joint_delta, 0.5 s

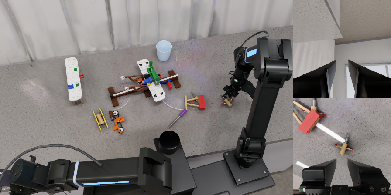R joints -21 116 61 -36 0 131, 297 -365 86, -4 0 -100, 47 -88 -2, 25. L joints 72 43 24 -21 0 0, 84 499 261, 23 72 -65, -95 32 1, 22. Camera -237 174 1146, 50 -14 -85, -28 -96 0

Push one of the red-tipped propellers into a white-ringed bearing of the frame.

R492543443628494676501 L500500500500500500499
